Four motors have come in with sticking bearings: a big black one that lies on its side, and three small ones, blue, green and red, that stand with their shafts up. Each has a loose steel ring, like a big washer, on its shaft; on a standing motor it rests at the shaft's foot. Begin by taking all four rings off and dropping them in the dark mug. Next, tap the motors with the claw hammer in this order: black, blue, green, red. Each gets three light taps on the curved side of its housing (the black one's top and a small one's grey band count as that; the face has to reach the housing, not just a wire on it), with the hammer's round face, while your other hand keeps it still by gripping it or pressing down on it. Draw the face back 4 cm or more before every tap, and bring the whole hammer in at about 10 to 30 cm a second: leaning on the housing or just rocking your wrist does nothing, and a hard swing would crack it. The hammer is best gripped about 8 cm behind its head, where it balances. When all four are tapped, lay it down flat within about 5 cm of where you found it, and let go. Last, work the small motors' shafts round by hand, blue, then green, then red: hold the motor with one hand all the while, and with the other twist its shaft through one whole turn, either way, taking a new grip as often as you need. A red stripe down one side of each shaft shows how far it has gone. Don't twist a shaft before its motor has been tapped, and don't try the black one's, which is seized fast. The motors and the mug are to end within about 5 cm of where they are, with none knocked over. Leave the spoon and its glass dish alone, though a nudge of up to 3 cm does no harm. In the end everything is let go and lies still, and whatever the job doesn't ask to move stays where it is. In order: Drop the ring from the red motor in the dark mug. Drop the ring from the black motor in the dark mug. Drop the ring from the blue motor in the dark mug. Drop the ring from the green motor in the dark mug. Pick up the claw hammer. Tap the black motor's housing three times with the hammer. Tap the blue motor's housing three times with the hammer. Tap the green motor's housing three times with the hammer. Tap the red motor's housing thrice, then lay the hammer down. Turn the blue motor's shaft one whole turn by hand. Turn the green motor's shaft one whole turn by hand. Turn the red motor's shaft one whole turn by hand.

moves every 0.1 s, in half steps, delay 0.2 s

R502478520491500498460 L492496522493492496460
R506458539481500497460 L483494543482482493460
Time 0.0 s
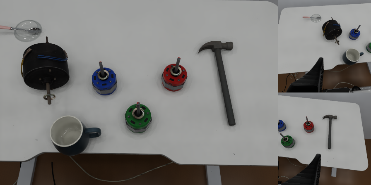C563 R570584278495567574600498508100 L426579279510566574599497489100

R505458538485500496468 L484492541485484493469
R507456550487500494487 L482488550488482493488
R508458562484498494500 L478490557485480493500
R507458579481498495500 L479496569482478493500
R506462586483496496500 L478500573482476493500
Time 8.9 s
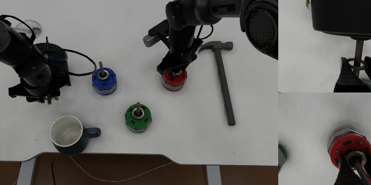C563 R528655348500600500578500563031 L440658329498599510597500523031

R498454499 L517466436504498498490
R498452499 L526442454507500498490
R500454497 L533426470508504496490
R498464496 L531432482508506496490
R500460497 L530450465500512500490
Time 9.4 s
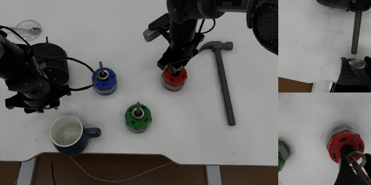C563 R528649348500600500577499563031 L445650320499599513597498523031

R498456499 L532464446492518504490
R498452499 L534482437486524504490
R498454499 L533494439485524503490
R497460500 L525502445486520501490
R495470503 L515500463490514502490
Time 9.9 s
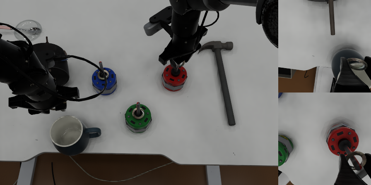C563 R529643347501600500577499563031 L452644313501599510599498512031

R495472503 L511500468490510502490
R495474503 L509502471493510502490
R493472505 L510502472493510502490
R493474505 L509504474493510502490
R493474505 L507504472493508502490
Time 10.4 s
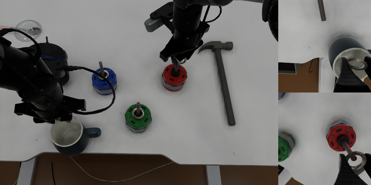C563 R529639347501600499577499563031 L455644308501600505600499504031

R493474505 L506506474493508502490
R495474506 L505506473492508504490
R495476506 L502508473492508504490
R493480505 L498506477495504503490
R493482505 L497504485
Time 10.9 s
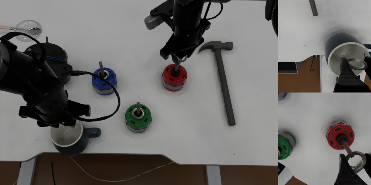C563 R529637347501600499577499563031 L458644305502600503600498499031

R493484505 L495504488
R493484505 L495504488
R493484505 L495504488
R495486503 L495502488
R497492503 L496502492
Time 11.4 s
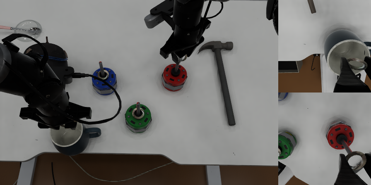C563 R528636348501600499578500563031 L458645304501600502600499499031

L497502495
L498500496
hold
hold
hold
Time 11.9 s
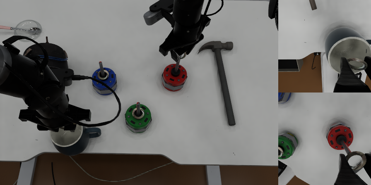C563 R528635348500600500578500563031 L457645303501600501600499498031

hold
R485490477507500501490 L500500500500500500524
R469478456513500503490 L500500500500500500524
R455478439518500507490 L506496515500500500516
R447486435518500510490 L512490529
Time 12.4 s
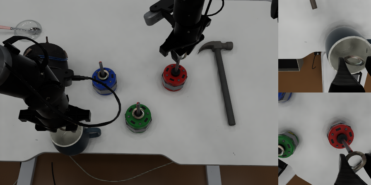C563 R526633345499600501578500563031 L457645303501600501600500498052

R449496436516500508490 L518486544
R449500436515500510490 L520484551501498496500
R450500435515500510490 L520484551
R449500434515500513490 L519484549
R447500435514500514490 L519484549
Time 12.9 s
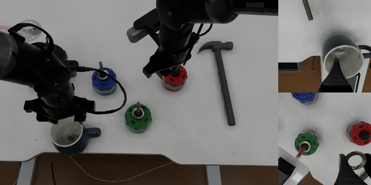C563 R515630330492599511577499563031 L460643309501600501600499499054

R447502435513498516490 L519482549
R446502434511498515490 L519482549500498497500
R446504434510498516490 L520482551
R463504456507498511490 L515488536
R461506459505498509490 L513488534
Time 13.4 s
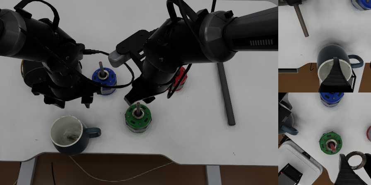C563 R503630316482597519577502564031 L464640318502600500600498500054

R452510455504498508490 L515488538501498496500
R441516448502498507490 L518484547
R434522445 L523482550
R432530451 L523482550
R424530460500498500490 L521484549
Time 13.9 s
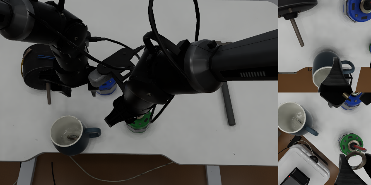C563 R493631306477595520576505565031 L468638325503600500600497501054

R421530473498496496490 L521484549500502500500
R422532481498494490490 L523484548
R424534494496490486490 L523484548503502500500
R426536498494490485490 L521484549
R454528498495492488490 L515488536
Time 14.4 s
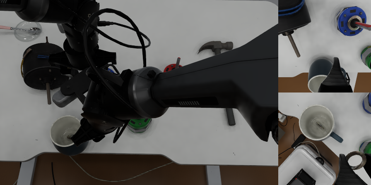C563 R476636301479596519574503568031 L472635333502600500600498500054

R460528498495492488490 L513490534502502501500
R462526499496490489490 L511492533
R456526502495490491490 L512492536
R473522498495492493490 L507494526
R478520498495494493490 L504496524
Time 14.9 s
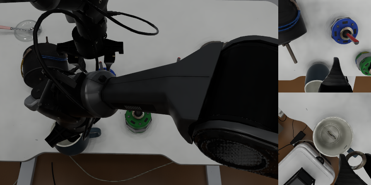C563 R465640302484598515570501572031 L476634339502600500600498500054

R481520497497494495490 L501498524503502500500
R480518499497494495490 L502498525
R483516499497496495490 L502496525
R484516497497496495490 L501496524503502500500
R486516498498496496490 L499496523
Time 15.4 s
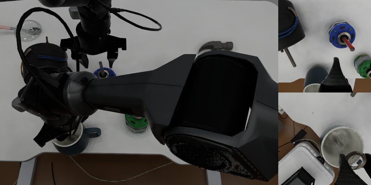C563 R459642303485598512568501574031 L477635341501600499600499500054

R487516497498496496490 L499496523
R487516497498496496490 L499496523503502503500
R493514496 L499496520
R498512496 L497494516
R501510496 L498494514
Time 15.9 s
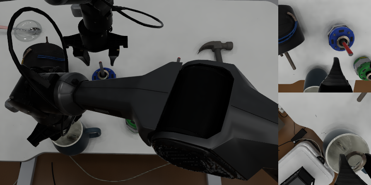C563 R456644303487599511566501575031 L477636343500600499600500499054

R503510497 L500494513
R501510496 L500494513
R500508497 L499494510
R501504498 L499496507
L498498506
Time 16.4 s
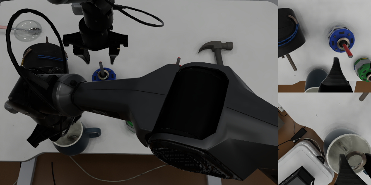C563 R456645303487599510566501575031 L477635344500600500600500498054

L497498503
hold
hold
hold
R500500500500500500524 L500504500
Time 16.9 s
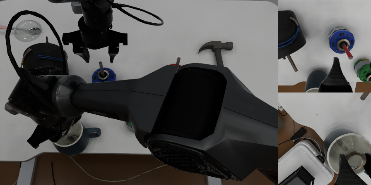C563 R456645303488599510566501575031 L477635345500600500600500498054

R500500500500500500524 L500508500
R521490515514502502517 L500512500
R544478529527504505500 L498516499
R559476544538508511500 L498518499
R562474554544508516500 L498520499
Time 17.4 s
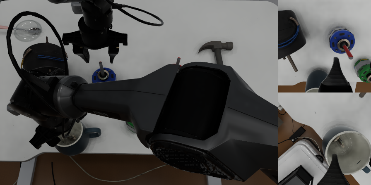C563 R460644303489598514566496575054 L477636345500600500600500498054

R562480557540506521500 L500520497
R563484555536504522500 L500520497
R562486554524502525500 L500520497
R562484554517500527500 L500520497
R563484553507496526500 L500520497
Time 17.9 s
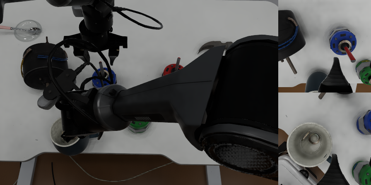C563 R475641313480590540570484570054 L477638345500600500600500498054

R564484551499494526500 L498520499
R565484550494492523500 L498522499
R565482547489492522500 L500522497
R566484542486492520500 L500522497
R566484542487492518500 L500520497
